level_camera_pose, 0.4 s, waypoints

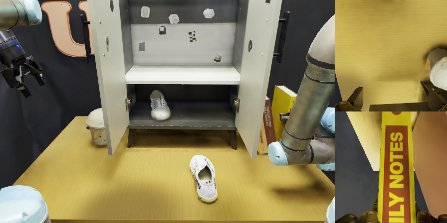R 508 431 924, 2 37 93, -100 0 2, 40. L -455 243 771, 34 94 8, 6 -10 99, 87. Camera 591, -1 40 92, 100 2 0
R627608481502537593400500502040 L386561443534594508506490599087

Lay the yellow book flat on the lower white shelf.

R628602481501557582400500502000 L386561443534594508506489599088
